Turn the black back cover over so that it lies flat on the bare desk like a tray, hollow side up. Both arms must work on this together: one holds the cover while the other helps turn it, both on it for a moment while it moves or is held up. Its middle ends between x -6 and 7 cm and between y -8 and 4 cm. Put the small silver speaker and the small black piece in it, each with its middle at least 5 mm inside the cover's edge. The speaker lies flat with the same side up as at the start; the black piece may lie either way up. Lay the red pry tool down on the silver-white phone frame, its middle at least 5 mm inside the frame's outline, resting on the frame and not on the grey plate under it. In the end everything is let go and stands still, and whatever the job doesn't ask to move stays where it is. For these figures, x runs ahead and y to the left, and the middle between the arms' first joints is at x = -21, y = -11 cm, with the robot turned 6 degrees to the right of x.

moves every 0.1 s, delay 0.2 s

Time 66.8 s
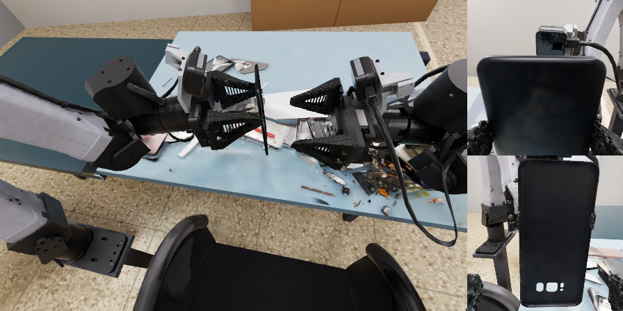C558 R516570305401494510510503599090 L504562308599491497496496400068

R496499501 L498482493503502494504
R498498501 L498487496502501496500
L499491498502500498490
L500496500
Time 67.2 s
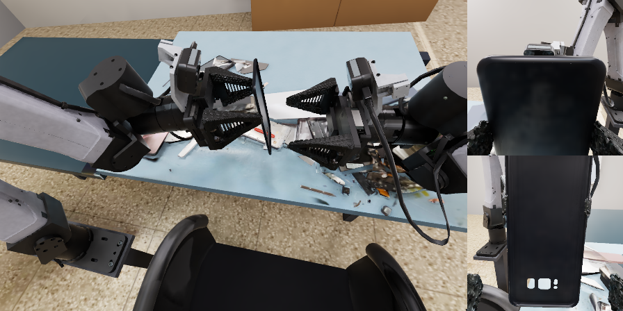C558 R514570305401492509509501600090 L504557306599485493492498400068

hold
L501502502500500501504
L501503502
L501503502500500501490
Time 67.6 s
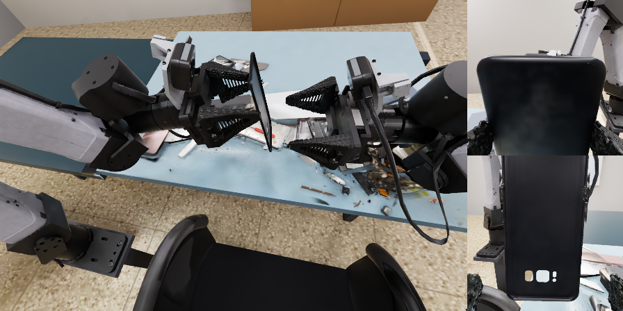C558 R514569305401492509509501600090 L504555305598483492492499400068

L501503502
L501503502
L501503502499499501504
L501503502
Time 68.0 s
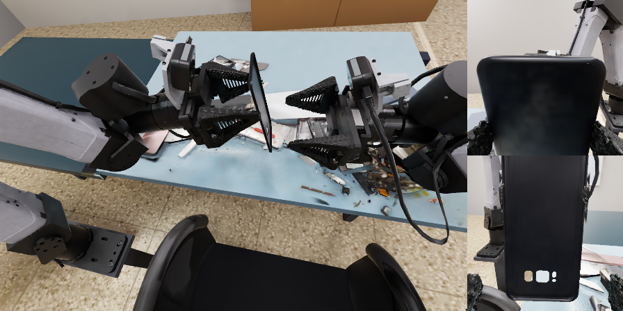C558 R514569305401492508508501600090 L504556305598483492492500400068

L501503502499499501490
L501503502
L501502502
L501503502499499501504
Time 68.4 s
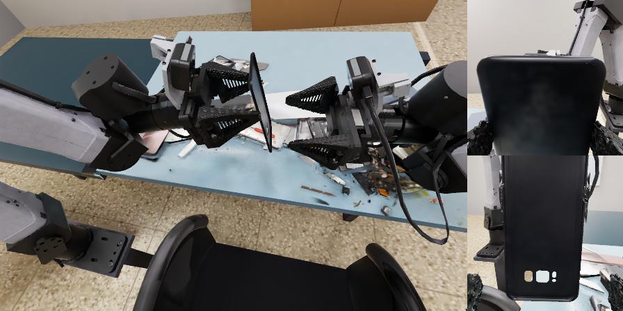C558 R514569305401492508508501600090 L504556305598483492492500400068

L501502502
L501502501500500501490
hold
hold
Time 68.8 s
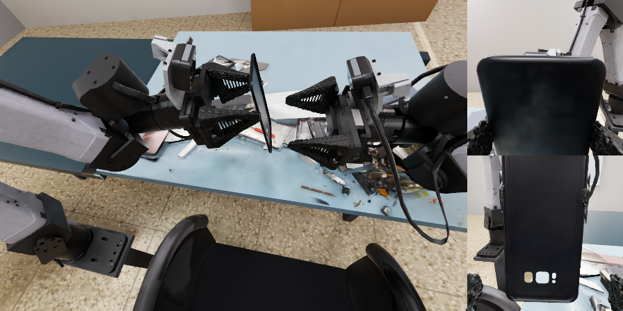C558 R514569305401492508508501600090 L504556305598484492492499400068

R491500500 L500500501500500500504
R483499499499501499500 L500499501
R477499500 L500499500501500499490
R477500503499503498500
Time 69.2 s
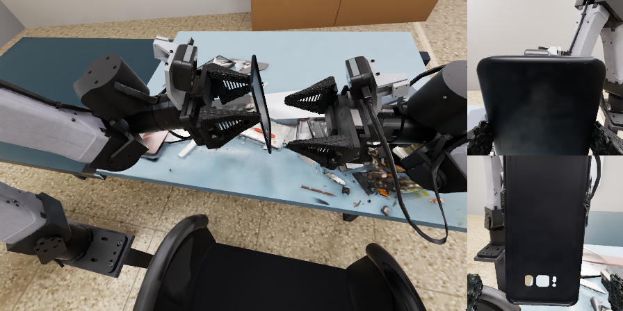C558 R512569304401492506506501600090 L504556305598485492492498400068

R482501508499505499500
R487503511499506499500 L500499501501500499504
R490503508499505499500
R492503505499503499500 L501498496500501499490
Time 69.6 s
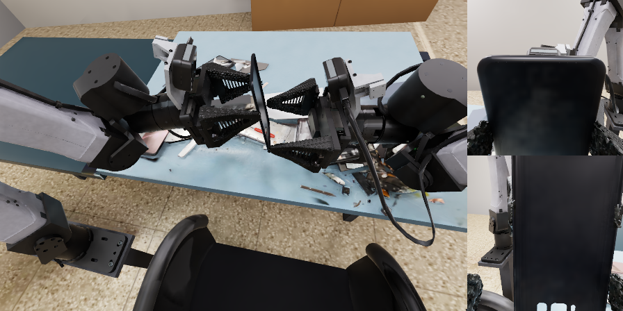C558 R506568304400492506506502600090 L503557307599485494494498400068

R494502504 L501497495
R495501504 L501497495
R495501503 L501497495501502499504
R496501503 L501497495
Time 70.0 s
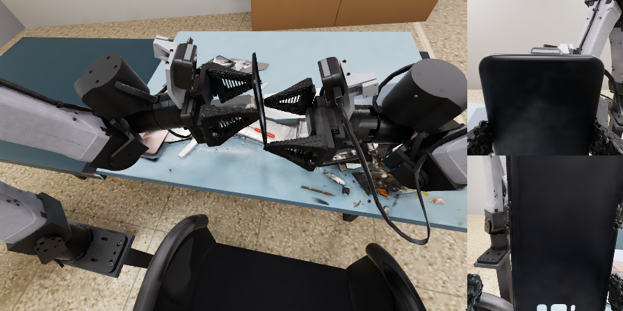C558 R505569304401493507507502600090 L504557307599485495494498400068

R496501503 L501497495501502499490
R498502503 L501497495
R499502503 L501498496
R500502503 L501498496500502499504
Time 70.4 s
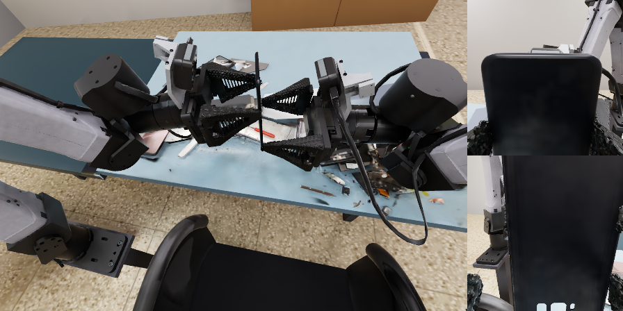C558 R504568304401493507507502600090 L504557307599485495494498400068

R500502503 L501498496
R501501503 L501498497501502500490
R501501503 L500498498
R501501503 L500498498
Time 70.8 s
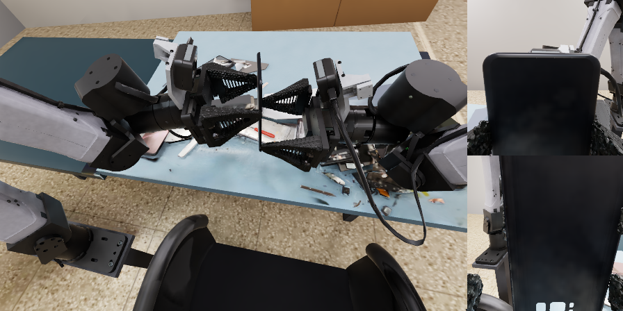C558 R504569304401493507507501600090 L504557307599484494494498400068

R501501503 L500498497500501500504
L499499502
R503497497 L495502512499495501490
R503497497 L495503513499495501490
